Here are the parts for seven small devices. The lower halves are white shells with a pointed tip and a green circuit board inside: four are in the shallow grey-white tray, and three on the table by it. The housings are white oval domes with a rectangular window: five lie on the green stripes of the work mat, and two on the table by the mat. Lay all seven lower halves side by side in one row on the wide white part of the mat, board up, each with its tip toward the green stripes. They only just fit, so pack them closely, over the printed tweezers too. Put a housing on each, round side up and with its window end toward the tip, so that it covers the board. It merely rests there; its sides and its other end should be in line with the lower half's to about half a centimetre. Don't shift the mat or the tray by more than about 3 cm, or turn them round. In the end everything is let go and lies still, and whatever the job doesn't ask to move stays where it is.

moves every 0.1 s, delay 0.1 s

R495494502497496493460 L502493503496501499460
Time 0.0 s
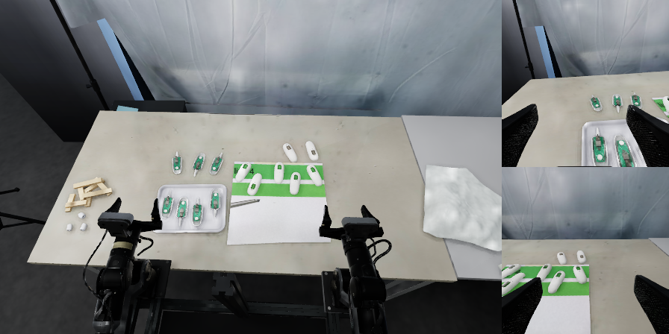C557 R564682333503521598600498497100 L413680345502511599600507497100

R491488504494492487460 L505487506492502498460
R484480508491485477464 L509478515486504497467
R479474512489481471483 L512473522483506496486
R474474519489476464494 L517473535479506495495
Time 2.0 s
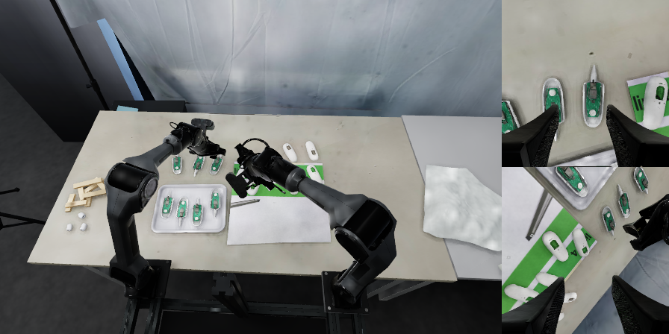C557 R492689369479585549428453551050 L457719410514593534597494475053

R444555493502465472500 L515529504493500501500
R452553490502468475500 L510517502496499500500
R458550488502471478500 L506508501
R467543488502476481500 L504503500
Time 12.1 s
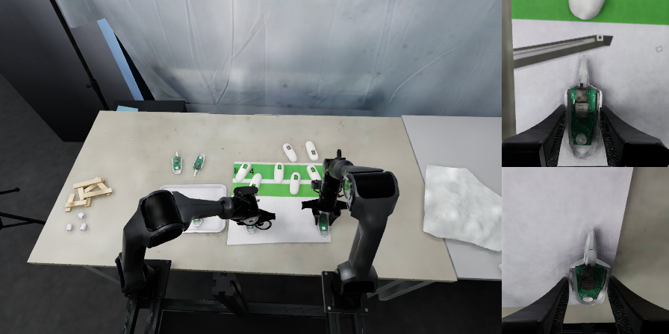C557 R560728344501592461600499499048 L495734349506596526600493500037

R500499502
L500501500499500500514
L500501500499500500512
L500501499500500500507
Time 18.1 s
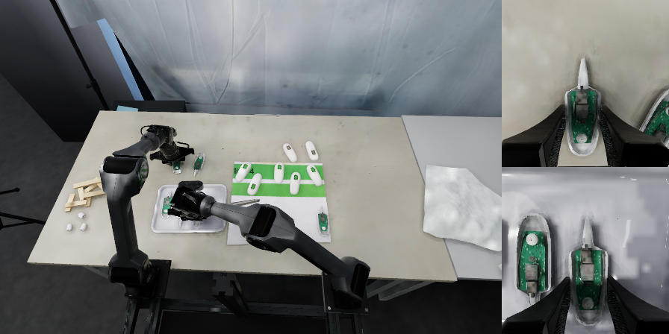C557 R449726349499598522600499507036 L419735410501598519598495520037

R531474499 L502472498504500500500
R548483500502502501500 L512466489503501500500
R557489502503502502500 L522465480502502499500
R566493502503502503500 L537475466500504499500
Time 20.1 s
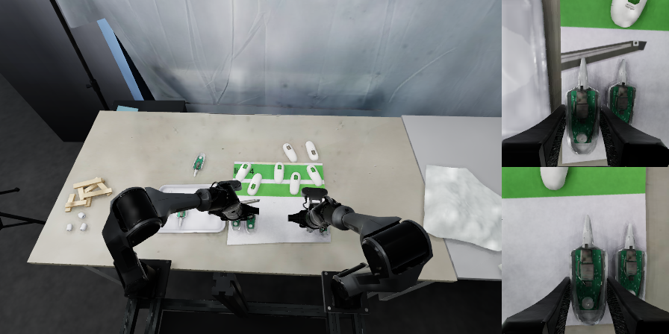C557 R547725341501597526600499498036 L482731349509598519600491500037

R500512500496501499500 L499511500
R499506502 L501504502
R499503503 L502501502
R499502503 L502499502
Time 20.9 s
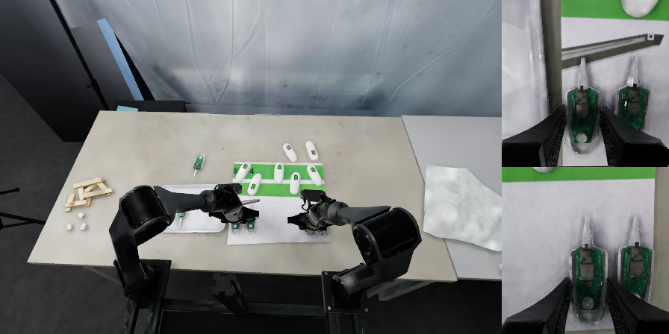C557 R547728341503597523600498498036 L481734349506598518600494500037

L501499501
L501499501
hold
hold
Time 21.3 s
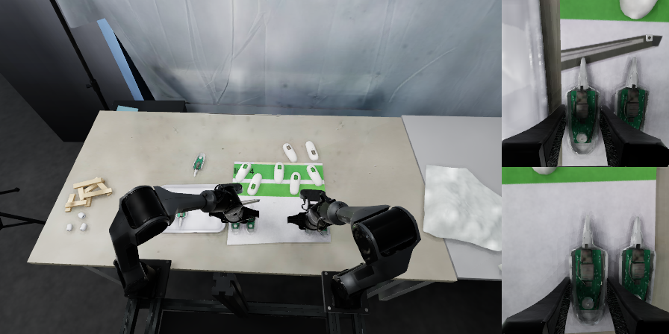C557 R547728341503597523600498498036 L482734349506598519600493499037

hold
hold
R500501500 L500500500499500501514
R500502500499500500500 L500501500499500501507
R500502500
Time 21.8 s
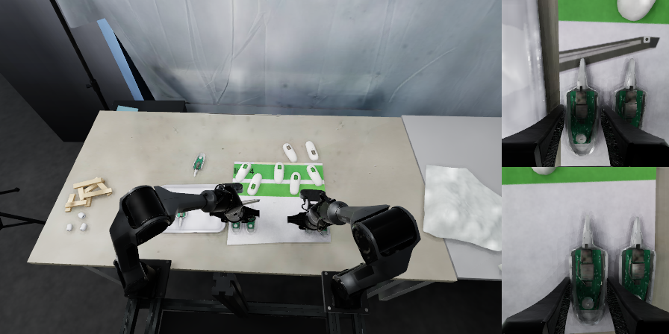C557 R547728341503597523600498498036 L483733350507598519600493499046

L497501498
R500501499499500499514 L498496498500500500500
R500501499499499499508 L498492499501500498500
L497482499502500497500
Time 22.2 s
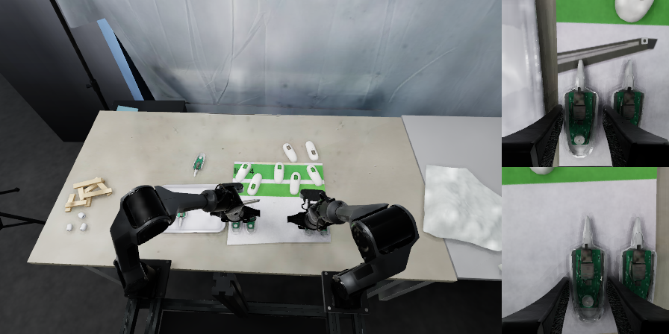C557 R547728342503597522600498497046 L483733350507598519600493499044

R500501498 L496473500503500496500
R500496498501500500500 L481473502503499497505
R500491499503500501500 L466477504502499500505
R499481500505499502500 L447486508502499502500
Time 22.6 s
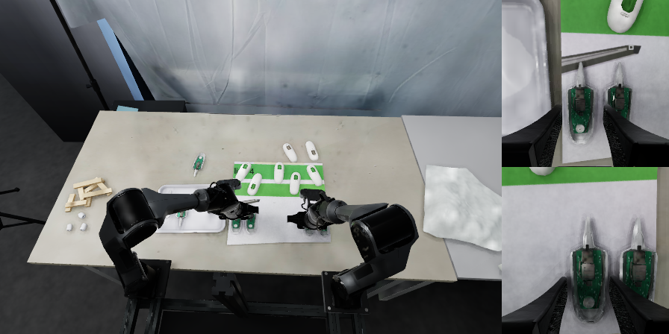C557 R547728342502597523600499497045 L479726351511597523599488500048

R498473500506499503500 L437492510502500502500
R495476502502490501508 L428496512504500502500
R491482504497481500508 L424497514505501502500
R483487510494470498505 L423496516506501501500
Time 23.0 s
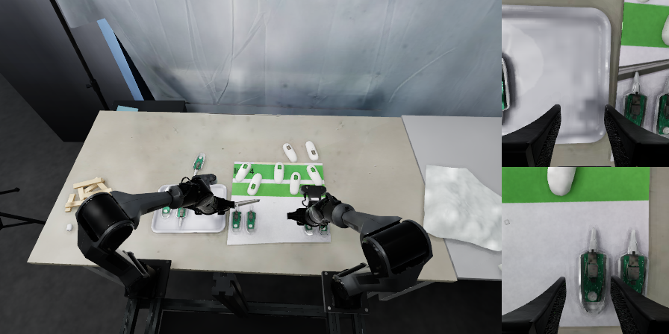C557 R545721344498596527600500506051 L456724355507597524600492502048

R478490514493464498500 L423496517506501501500
R475495516491457496500 L430499516506501501500
R474498517491453494500 L437501514506501501500
R473500518491451492500 L448505511505501501500
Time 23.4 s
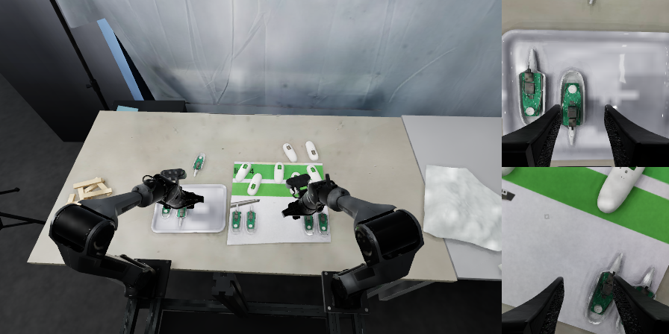C557 R537718351491598516587500548052 L431724360505596528600494502049

R472500517492451491500 L456508510505501500500
R472501516493450490500 L469510507504501500500
R473501516494450489500 L478513505503501500500
R475501517496449488500 L488510502
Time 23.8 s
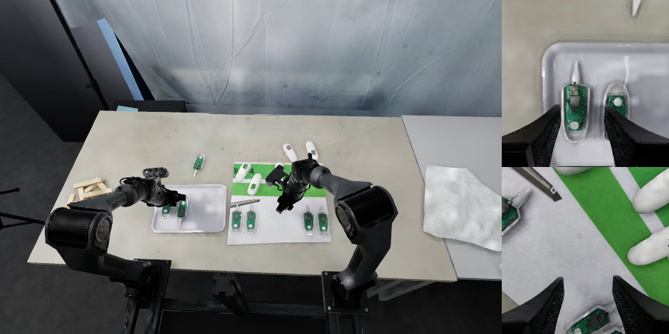C557 R527718359494600505550499587052 L419727364505595532600494501049

R476500518497449487500 L495506501
R477500519499449487500 L498503500
R477500519500450487500 L499502500
R477500520502450487500 L499502499
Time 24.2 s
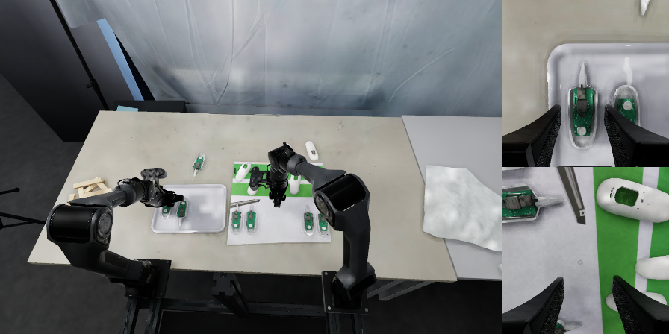C557 R518719366503600503495497600052 L418728364505594533600494500049

R476499521504450488500 L499502499
R476500521506450489500
R476500522507450489500
R476503522508450490500
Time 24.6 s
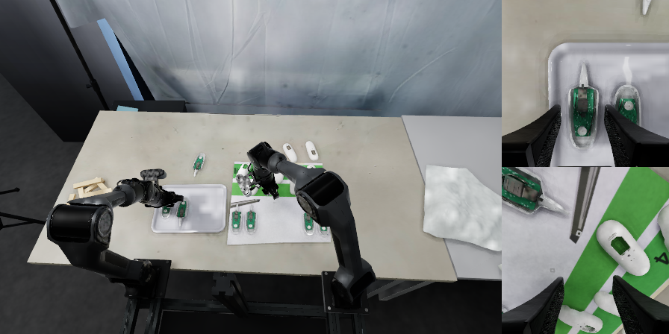C557 R509720373510599513442495581052 L418728364506594533600494500049

R475505524509450492500
R478507521509457495500
R481508519508464497500
R488504512506478498500
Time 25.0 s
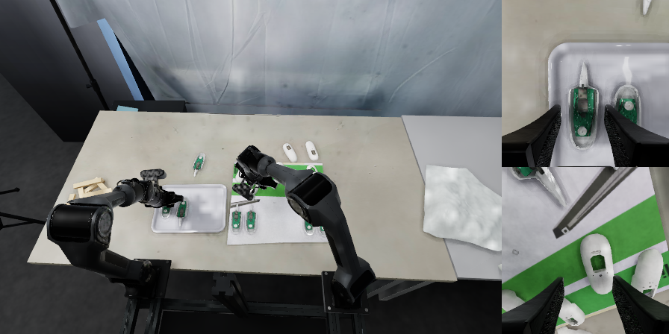C557 R503722380507597525410495544052 L418728364506594533600494500049

R495502505503488498500
R499500501502495499500
hold
hold
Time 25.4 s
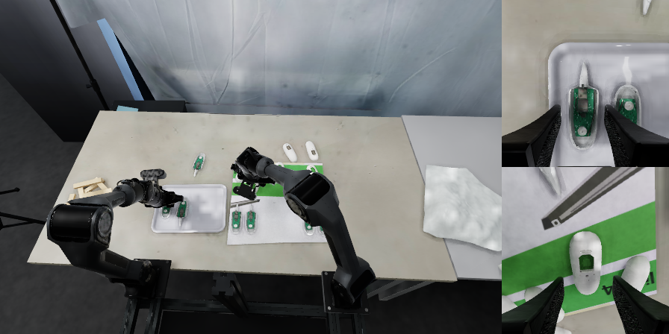C557 R501723381505596528407495536052 L418728364506594533600494500049

hold
hold
hold
hold
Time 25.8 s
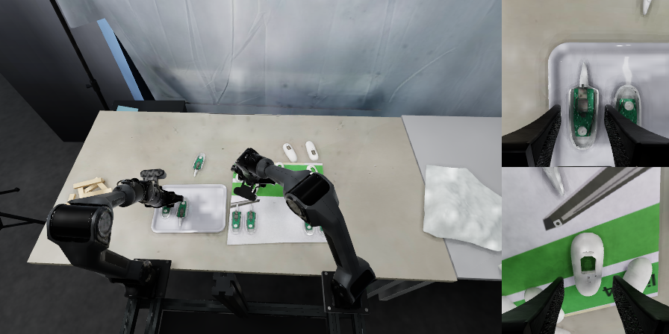C557 R502724381506596528406496534052 L418728364506594533600494500049

R499498501
R499498501
R498505501499500499500 L501502501
R497512501498499499500 L502505503498501500500
R497517501498499498500 L502510502496501500500
R499522500497500497500 L502513503495501500500
